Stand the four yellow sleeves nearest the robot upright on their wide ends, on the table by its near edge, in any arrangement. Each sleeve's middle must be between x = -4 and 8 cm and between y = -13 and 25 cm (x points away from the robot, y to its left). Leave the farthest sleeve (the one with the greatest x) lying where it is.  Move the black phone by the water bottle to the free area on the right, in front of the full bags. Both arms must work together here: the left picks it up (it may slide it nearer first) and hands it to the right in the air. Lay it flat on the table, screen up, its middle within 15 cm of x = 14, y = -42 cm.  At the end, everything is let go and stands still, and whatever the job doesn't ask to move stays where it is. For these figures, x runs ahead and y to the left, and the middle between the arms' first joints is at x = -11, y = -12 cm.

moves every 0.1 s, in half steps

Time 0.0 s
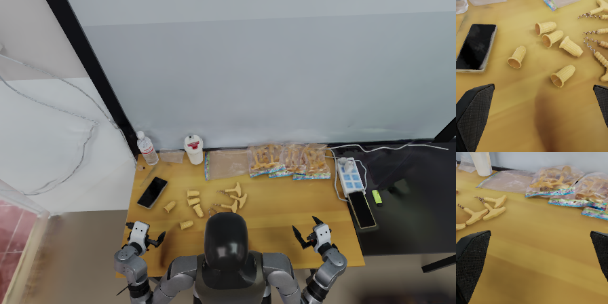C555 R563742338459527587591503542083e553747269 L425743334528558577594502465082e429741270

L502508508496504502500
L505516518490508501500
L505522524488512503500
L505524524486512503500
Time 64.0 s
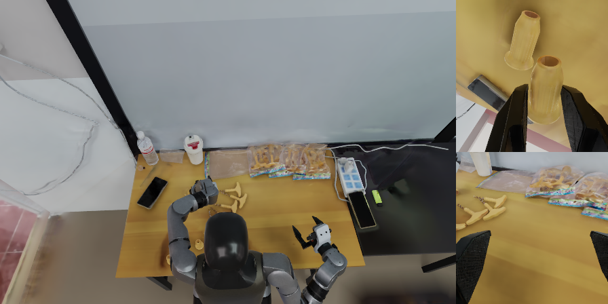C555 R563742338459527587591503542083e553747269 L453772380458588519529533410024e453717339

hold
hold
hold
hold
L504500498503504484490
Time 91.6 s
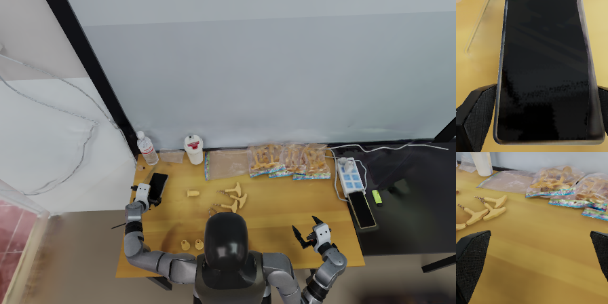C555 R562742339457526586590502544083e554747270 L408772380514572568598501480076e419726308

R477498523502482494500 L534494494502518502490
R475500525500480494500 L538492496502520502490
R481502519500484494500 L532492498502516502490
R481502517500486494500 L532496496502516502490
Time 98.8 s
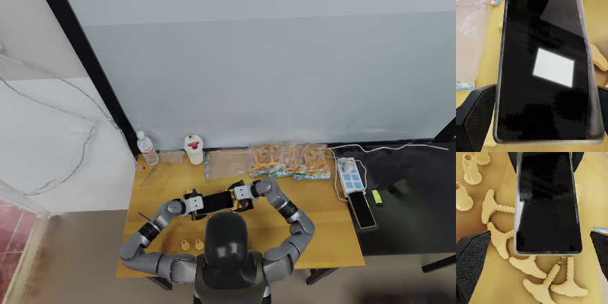C555 R496748362422562498477475594083e559730328 L470757363564567537522530407076e417721305

R488488507506498500500
R487488509506498500500
R491486510506500500500
R495486510506500500500
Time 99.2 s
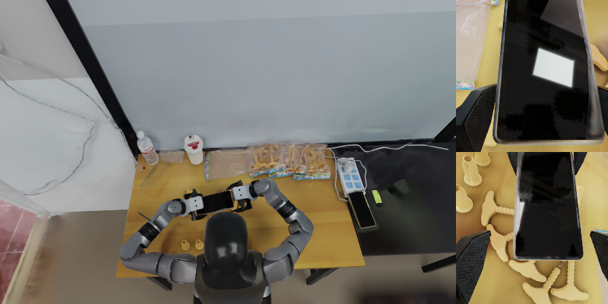C555 R495749362422562497476475594083e558730328 L470757363564567537522530407076e417721305

R497486510506500500500
R495484510508500502500
R495484510508500502500
R498488508
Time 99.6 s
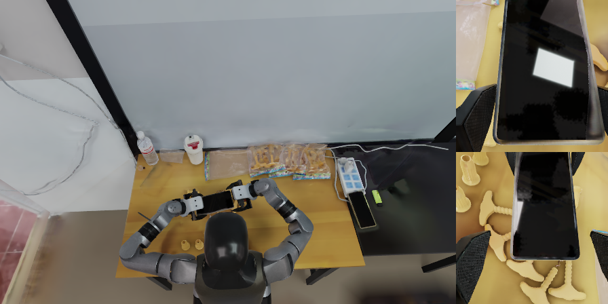C555 R495748362422562498476474594083e558730329 L470757363564567537522530407076e417721305

R498490506
R498494504
R500496502
hold
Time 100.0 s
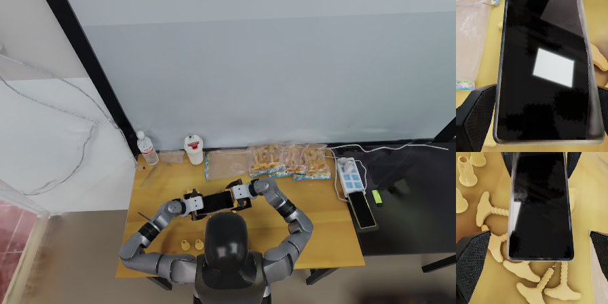C555 R494747363421562499477472593083e558730329 L470757363564567537522530407076e417721305

hold
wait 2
R490512503
R478524507
R473536508498500502500
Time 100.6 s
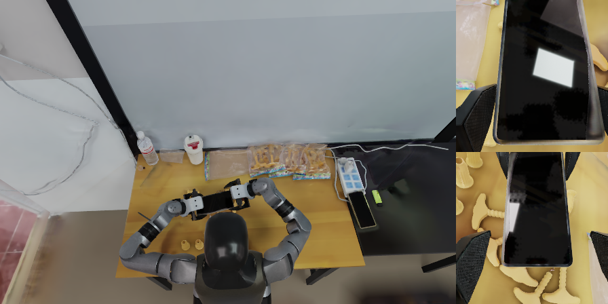C555 R493748364421561499477471593083e557731329 L470757363564567537522530407076e417721305

R478540507
R486532505
R492530504
R494528502
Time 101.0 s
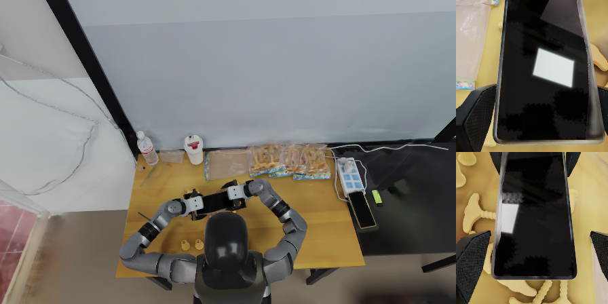C555 R489753366420560499478471593083e553733330 L470757363564567537522530407076e417721305

R494526502
R496524500
R496518498
R498516498
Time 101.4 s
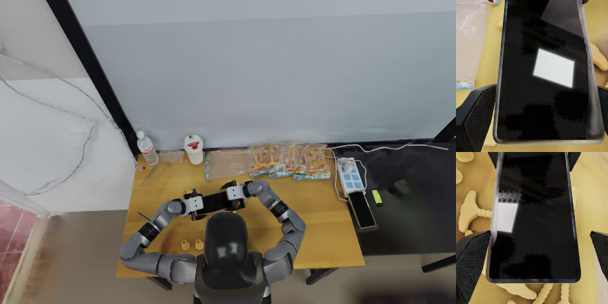C555 R488755366420560499477471593083e552734330 L470757362564567537523530407076e417721305

R498520498
R498522500
R500522498
R500520498 L504496500
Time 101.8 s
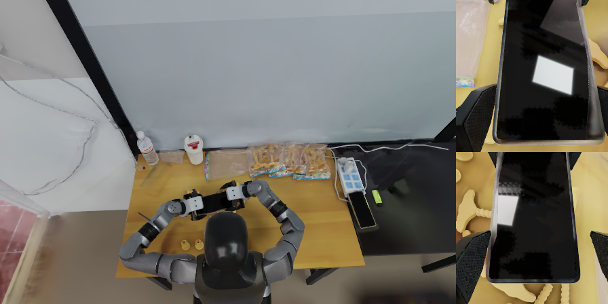C555 R488756367420560499477470593083e552734330 L469758363563568538523530407076e417721305

R502516498 L504496500
R502516496498500496477 L504496500
R502516496498500496477 L504496500
R502514498498502498488 L506498496
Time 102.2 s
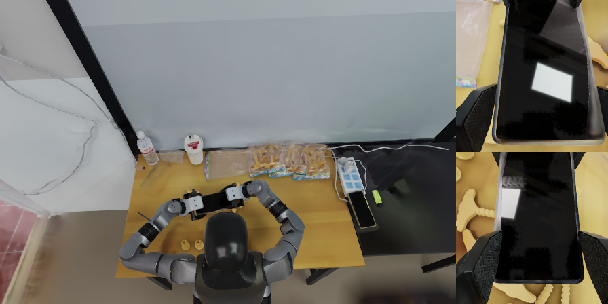C555 R488757366420560499476470593062e552735330 L469758363563567538524530408076e417721305

R502512498 L504498498
R502510498
R502510498
R502508498
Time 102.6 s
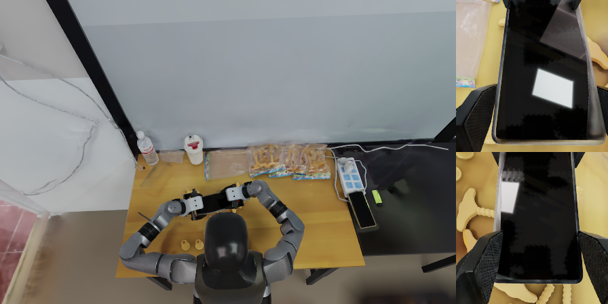C555 R488758366420560499477471593061e552735330 L469758363563568538523530407076e417721305

R502508498
R500504500
hold
hold
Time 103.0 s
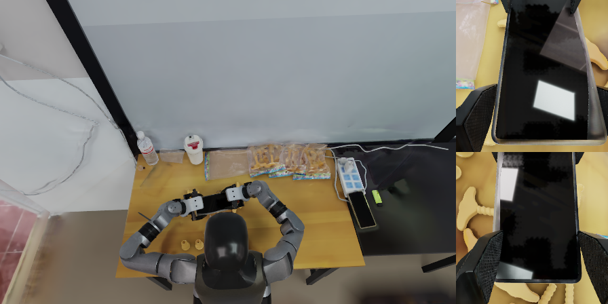C555 R488758366420560499477472593061e552735330 L470758362564568537522530407076e417721305

hold
hold
R500496498500498500505
R502492494500498500505
R502494492500498500520
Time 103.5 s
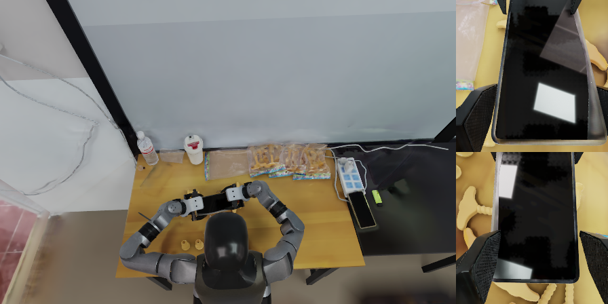C555 R488758366421561499477472593068e552735330 L470757362564567537522530407076e417721305

R502494492500498500518 L498500504
R500496494500498502509 L496502504
R498494496 L492506502
R498490496 L490510499496496504490
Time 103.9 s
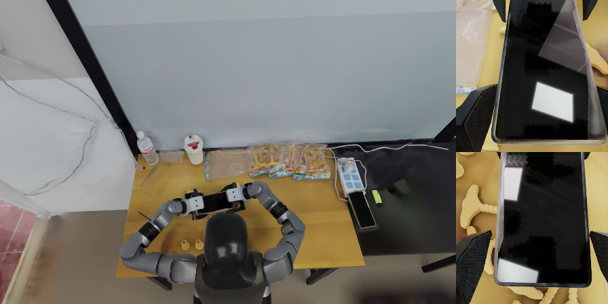C555 R489759366421562499477473593081e552735330 L471756363565566537521531407076e417721305

R496490498 L492508500496496502490
R498492498 L494506500
R498494500 L496504500
R498494500
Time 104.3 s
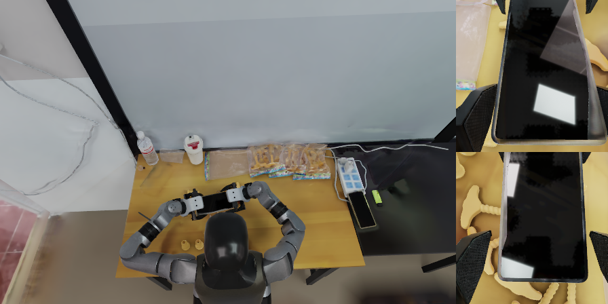C555 R489758365421561498476472593081e552735330 L470757363564567538522530407076e417721305

R500496500
hold
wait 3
R500500502
R498500504
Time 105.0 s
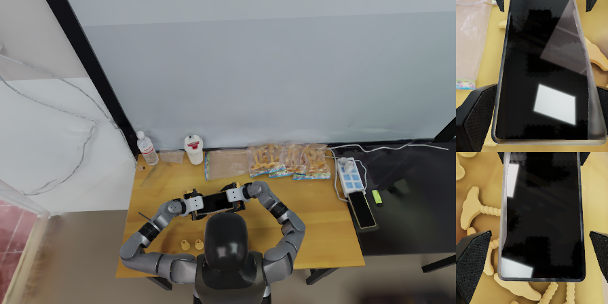C555 R489758365421561498476472593081e552735330 L470757363564567538523530407076e417721305

R498504506
R496508504
R494510504
R494514504
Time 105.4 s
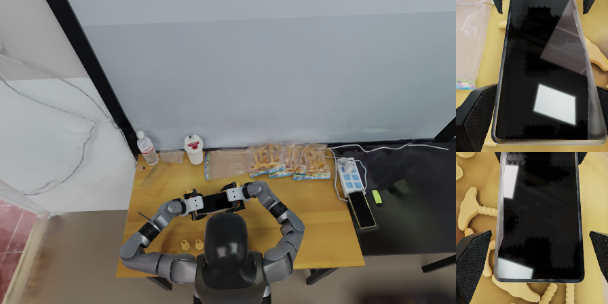C555 R488759366420560498477472593081e552735330 L470757363564567538523530407076e417721305

R496514504
R498514504
R498516504
R496516504
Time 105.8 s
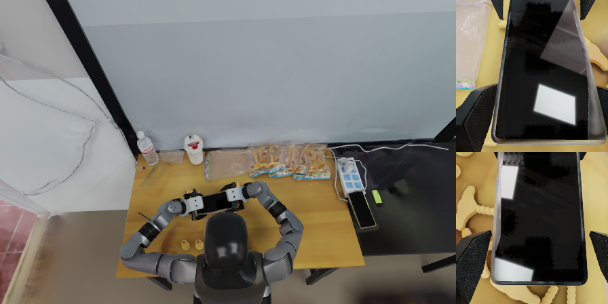C555 R488760367420560498477472593081e551736330 L470757363564567538523530407076e417721305

R496516502
R498512502
R498508500
R500508500
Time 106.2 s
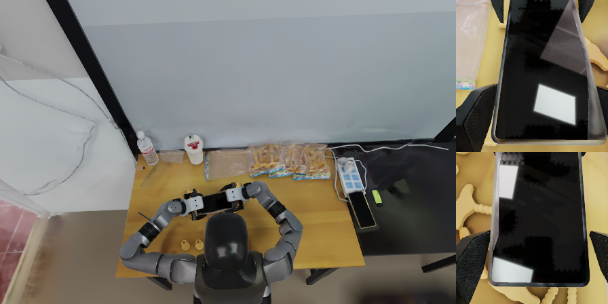C555 R488761367420560498477472593081e550736330 L470757363564567538523530407076e417721305

R498506498
R498506498
R500506500
hold
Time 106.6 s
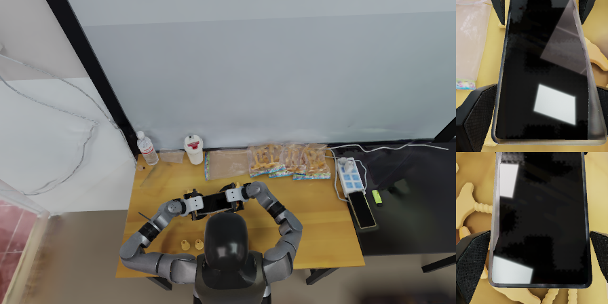C555 R487762367420560498476472593081e550736330 L470757363564567538523530407076e417721305

hold
hold
hold
R500500500500500500478
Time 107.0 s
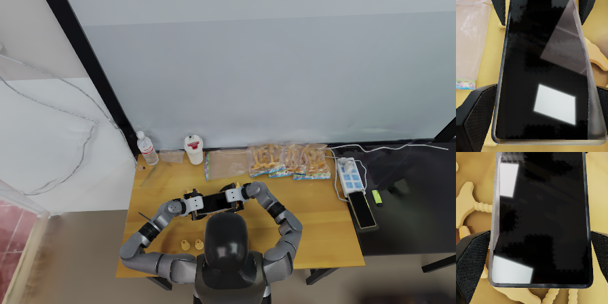C555 R487762367420561498476472593079e550736330 L470757363564567538522530407076e417721305

R500500500500500500478
R500500498500500500485
R500500498500500500485
R500500500500500500485
R500498500
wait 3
L500500500500500500514
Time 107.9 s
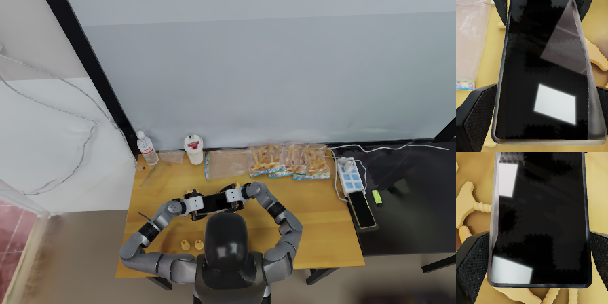C555 R487762367420561498477472593076e550736330 L470757363564567537522530407076e417721305

L500500500500500500507
L500500500500500500505
hold
hold
hold
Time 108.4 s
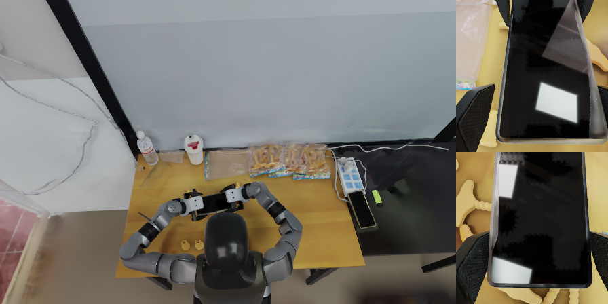C555 R488762367421561498476472593076e550736330 L470757363564567538523530407081e417721305

L498494496
L498486494
L499476490
L499472488
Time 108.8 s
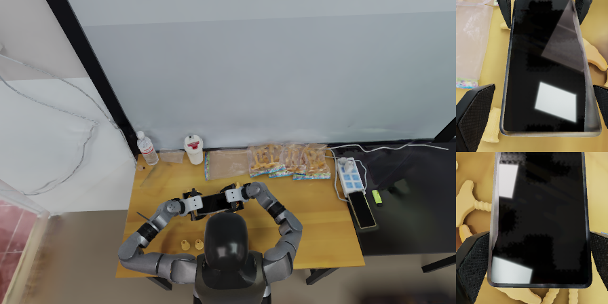C555 R488762367421561499476472593076e550736330 L469754362563567538523531408081e417719304

L501478490
R504502502 L497480488
R508504504 L493478486
R512506507 L489474485
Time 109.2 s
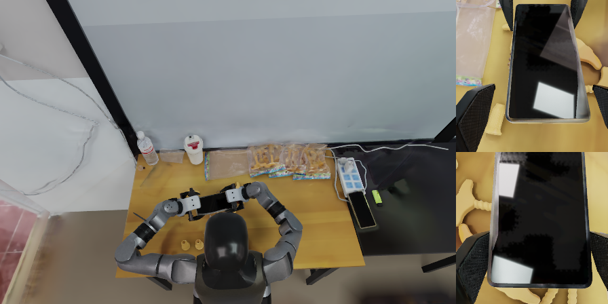C555 R488762367421561498476471593076e550736330 L468750360563568538523531408081e416715302

R512506505 L495476488
R516506505 L493476488
R520506503498504500490 L491476485500500500500
R524508505 L487472485
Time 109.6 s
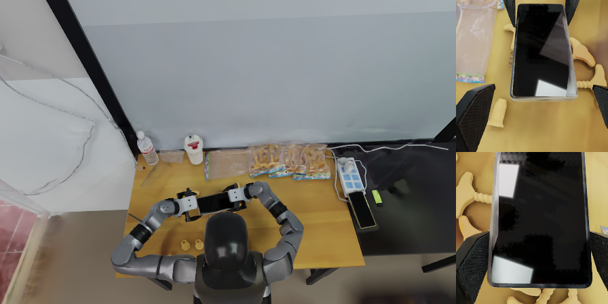C555 R491763368421561499477471593076e551736329 L465746358562568538523531408081e416709299

R522506503 L489472487500498498500
R514502501 L494478492
R520504501496506502490 L496478494500496496500
R526506500494508502490 L492478494500492496500
